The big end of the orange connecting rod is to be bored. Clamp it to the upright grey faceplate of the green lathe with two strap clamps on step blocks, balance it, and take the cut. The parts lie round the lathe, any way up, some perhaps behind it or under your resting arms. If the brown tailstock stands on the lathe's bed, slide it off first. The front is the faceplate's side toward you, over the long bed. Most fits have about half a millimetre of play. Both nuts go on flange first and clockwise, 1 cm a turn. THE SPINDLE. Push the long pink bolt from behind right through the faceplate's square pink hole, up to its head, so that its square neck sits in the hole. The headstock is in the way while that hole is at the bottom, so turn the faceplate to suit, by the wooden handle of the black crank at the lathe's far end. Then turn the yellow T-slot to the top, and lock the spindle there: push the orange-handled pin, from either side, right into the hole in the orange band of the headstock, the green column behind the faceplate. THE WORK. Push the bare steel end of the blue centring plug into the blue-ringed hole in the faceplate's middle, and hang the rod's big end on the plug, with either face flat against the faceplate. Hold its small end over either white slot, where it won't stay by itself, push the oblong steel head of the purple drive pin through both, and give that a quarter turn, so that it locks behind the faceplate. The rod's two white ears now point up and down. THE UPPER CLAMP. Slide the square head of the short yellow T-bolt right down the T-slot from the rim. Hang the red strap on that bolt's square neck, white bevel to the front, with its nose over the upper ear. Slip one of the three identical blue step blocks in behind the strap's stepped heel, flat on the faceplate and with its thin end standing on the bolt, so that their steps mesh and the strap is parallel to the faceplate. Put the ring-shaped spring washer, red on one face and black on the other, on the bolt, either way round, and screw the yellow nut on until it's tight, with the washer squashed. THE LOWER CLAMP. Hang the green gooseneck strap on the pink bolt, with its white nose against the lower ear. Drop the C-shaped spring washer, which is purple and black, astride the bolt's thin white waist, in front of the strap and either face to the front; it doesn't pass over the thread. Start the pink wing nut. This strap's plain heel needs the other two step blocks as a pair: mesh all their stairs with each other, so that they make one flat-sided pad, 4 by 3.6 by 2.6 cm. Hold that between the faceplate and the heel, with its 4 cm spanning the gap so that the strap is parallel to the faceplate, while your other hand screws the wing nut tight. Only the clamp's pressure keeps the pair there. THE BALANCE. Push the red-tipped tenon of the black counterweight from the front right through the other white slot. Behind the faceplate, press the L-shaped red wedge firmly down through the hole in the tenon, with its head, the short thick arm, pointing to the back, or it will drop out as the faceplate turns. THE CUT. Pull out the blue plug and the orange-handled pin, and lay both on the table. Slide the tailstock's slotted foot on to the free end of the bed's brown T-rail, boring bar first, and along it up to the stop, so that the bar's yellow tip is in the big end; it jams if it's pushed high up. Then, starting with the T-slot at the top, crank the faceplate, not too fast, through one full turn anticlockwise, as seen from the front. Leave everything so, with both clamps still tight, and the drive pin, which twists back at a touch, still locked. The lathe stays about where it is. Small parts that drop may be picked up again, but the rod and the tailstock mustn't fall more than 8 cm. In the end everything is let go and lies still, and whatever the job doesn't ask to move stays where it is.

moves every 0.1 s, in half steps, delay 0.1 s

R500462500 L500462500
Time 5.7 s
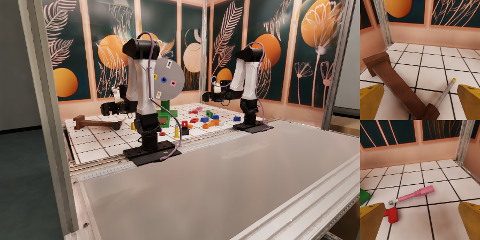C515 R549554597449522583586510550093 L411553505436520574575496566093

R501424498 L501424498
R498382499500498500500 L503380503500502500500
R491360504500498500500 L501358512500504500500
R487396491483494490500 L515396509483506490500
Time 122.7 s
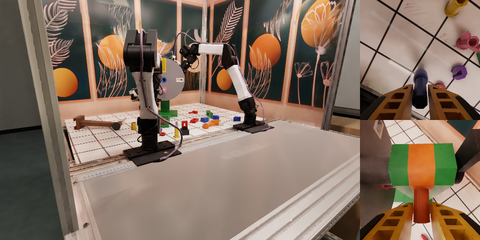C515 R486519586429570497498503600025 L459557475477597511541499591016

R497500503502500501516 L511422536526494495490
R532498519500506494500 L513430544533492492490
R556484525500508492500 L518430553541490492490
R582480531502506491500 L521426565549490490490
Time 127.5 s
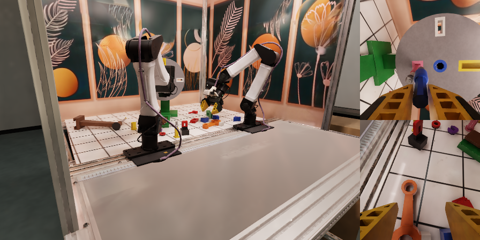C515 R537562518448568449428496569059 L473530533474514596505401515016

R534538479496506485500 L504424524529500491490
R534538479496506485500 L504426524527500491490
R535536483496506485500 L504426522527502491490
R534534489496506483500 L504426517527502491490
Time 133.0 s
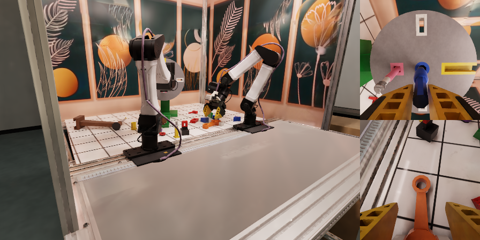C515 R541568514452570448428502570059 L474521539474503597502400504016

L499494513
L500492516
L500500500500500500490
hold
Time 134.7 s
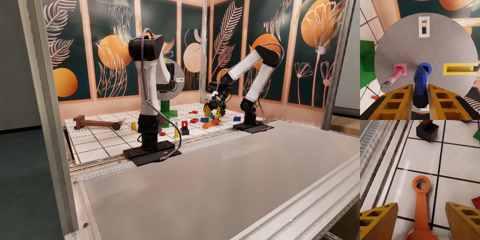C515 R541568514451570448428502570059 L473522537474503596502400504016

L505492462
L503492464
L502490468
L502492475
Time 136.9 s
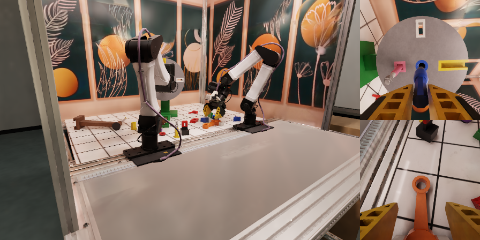C515 R541568514451570448428502570059 L474521533474501596503400502016

L500492523
L499494521
L499496519
L499496519
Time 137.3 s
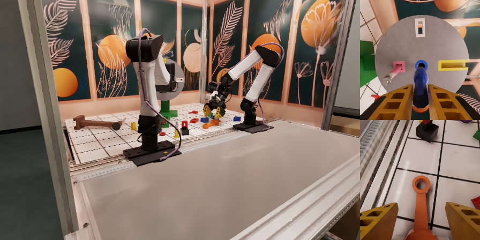C515 R541568514451570448428502570059 L474521534473501596503400501016

L498496515
L501498510
L503502505
L505504503
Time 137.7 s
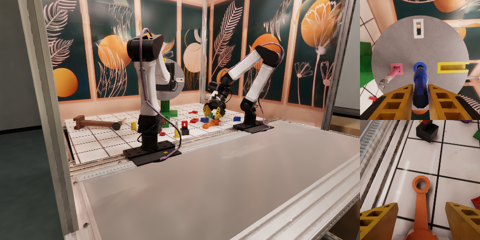C515 R541568514451570448428502570059 L473520536473500596503400501016

hold
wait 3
L500498506
L499498513
L500500515
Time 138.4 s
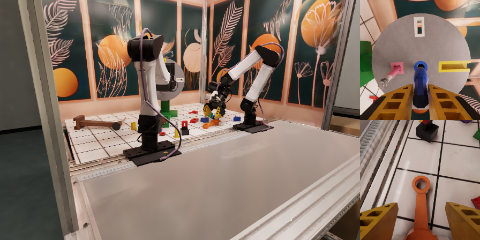C515 R541568514451570448428502570059 L474520536474500597503400501016

L498502515
L498502515
L497500513
L497498513
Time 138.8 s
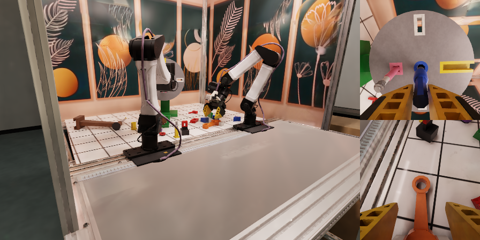C515 R541568514451570448428502570059 L474521539474501597503400502016

L497498511
L496500516
L496500517
L499500519
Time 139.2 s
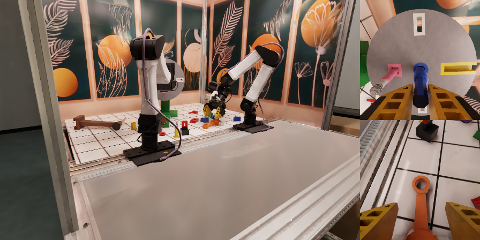C515 R541568514451570448428502570059 L474520541474501596503400502016

L501500512
L501500512500502500508
L502500514
L503500518
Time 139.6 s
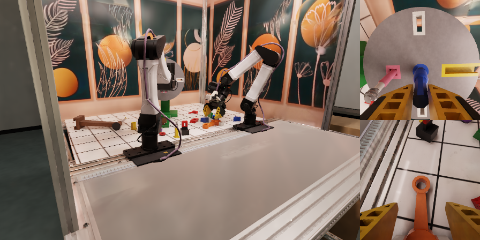C515 R541568514451570448428502570059 L474520543474501596503400502016

L504500517
L504500517
L504500517
L503500518500504500500
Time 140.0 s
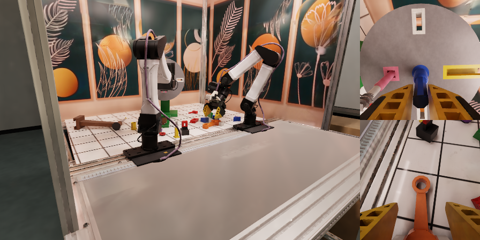C515 R541568514451570448428502570059 L474520547473501596503400502016

L503500514
L504500507
L504500507
L504500507
L504502507
L500500500500500500500
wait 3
R497504497
R492508494
R491512490
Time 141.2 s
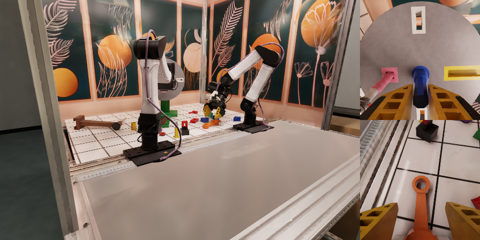C515 R540568514451570448428502570059 L474520548474501596503400502016

R491516488
R494520483
R496524483
R499528482499502494500
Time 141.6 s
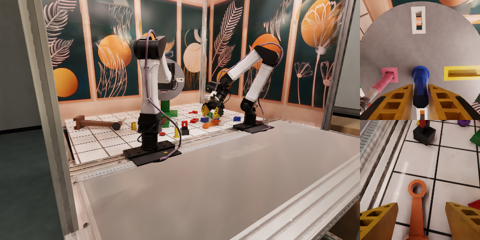C515 R538568513450569448428500570059 L474520548474501596503400502016

R501532481499502494500
R502532483500502494500
R500532485500502494500
R500532485502504493500
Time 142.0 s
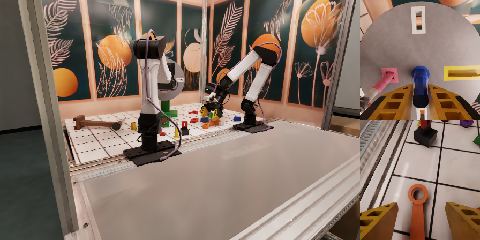C515 R536570511450568447428501569059 L474520548474501596503400502016

R501534487502504493500
R504532491504504493500
R502532493504504493500
R502532491505504495500
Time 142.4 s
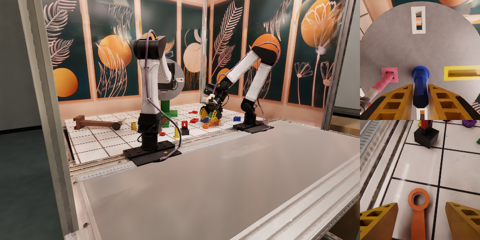C515 R535572509450568447428502570059 L474520548474501596503400502016

R501534489504502493500
R501536489504502493500
R500534492505504495500
R502532491505504495500
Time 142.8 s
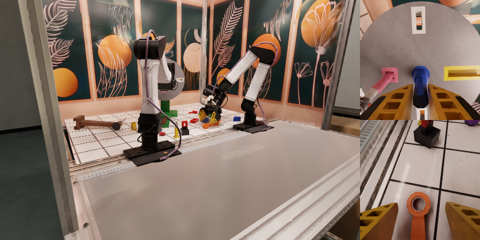C515 R533574508451568446428503569059 L474520548474501596503400502016

R502532491505504497500
R500532492505504495500
R500534492507504494500
R503528495507504494500
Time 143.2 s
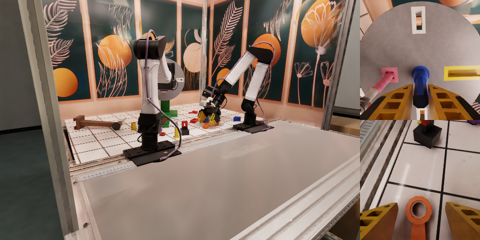C515 R532576506451568446428503569059 L474520548474501596503400502016

R506524499507504496500
R508522500505504497500
R512522499505502495500
R514522498505502495500
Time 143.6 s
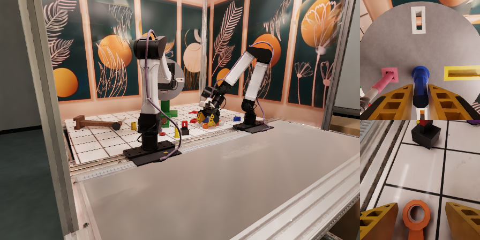C515 R531576506450568446428502570059 L474520548474501596503400502016

R514522498505502495500
R512518499505502495500
R504510501
R500504502
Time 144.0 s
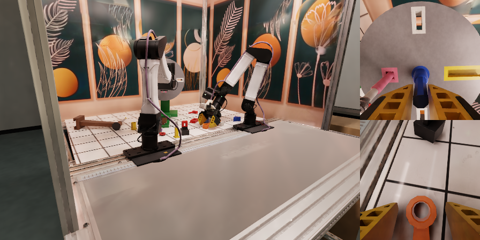C515 R533579506451570448429503570059 L474520548474501596503400502016

hold
hold
hold
hold
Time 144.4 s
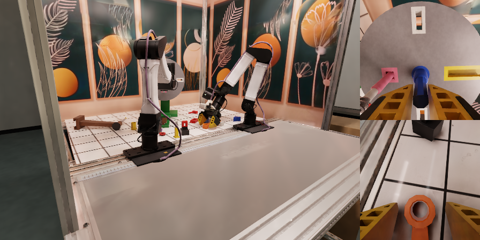C515 R533579506451571449429502571059 L474520548474501596503400502016

R501500498500500500463
R501500498500500500463
R500500498500500500479
R500498500500500500490
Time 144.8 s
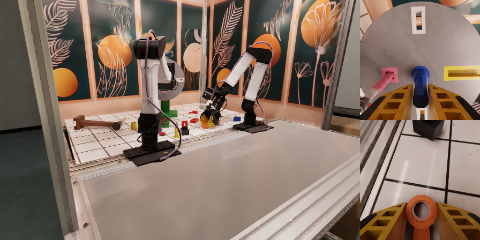C515 R533579506451571449429502570034 L474520548474501596503400502016

R500498500500500500490
R500498500500500500490
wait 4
R500490500 L500500500500500500527
R500482500 L500500500500500500527
R500474502 L510502473498500500516
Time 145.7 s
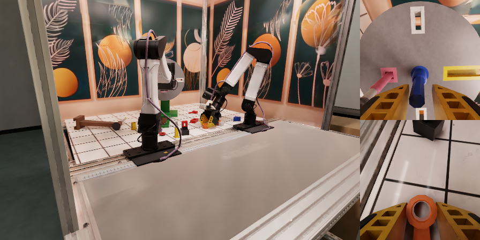C515 R533579506452571449429502571034 L474520548474500596503400501034

R497466503 L519510444
R493462506498502500490 L534512423496504507500
R490458509496502501490 L549512411497508511500
R488460511 L539510428495506514500
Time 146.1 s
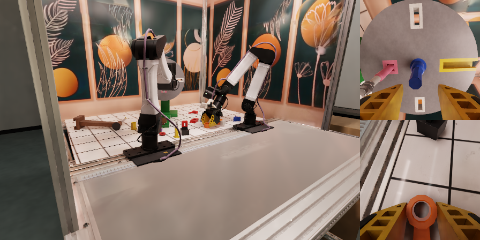C515 R535577505453572449429504571034 L478519542477499597504400500042

R493462512496504499490 L545514443496510524508
R498462515493506498490 L556516455498516532508
R495464514494506500490 L546520463497514530500
R495464514494506500490 L555516465500518533500
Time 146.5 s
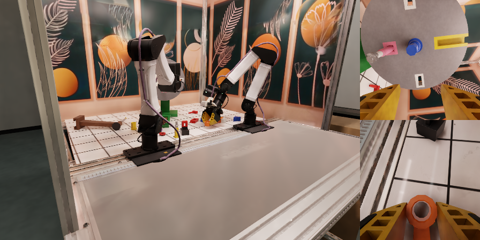C515 R536575506455573449431508572034 L487519535486497599512401499050

R497466511491506498490 L561510466504522538500
R498464515489508499490 L580512459505528544507
R500464515489508499490 L590516456506532546507
R496466509490506501490 L565518465503524536500
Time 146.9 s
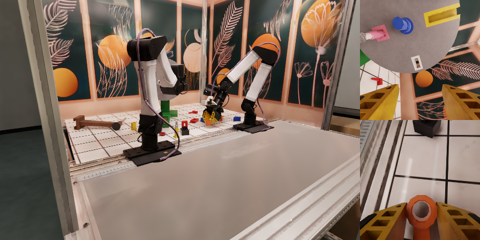C515 R537574508455574450435512575034 L498518530500492600529405492056

R495466505488504501490 L565522463503522536500
R495464505488506501490 L570526459504522540500
R493464506488506503490 L565532463503520534500
R496464507486506502490 L569534462504522538500
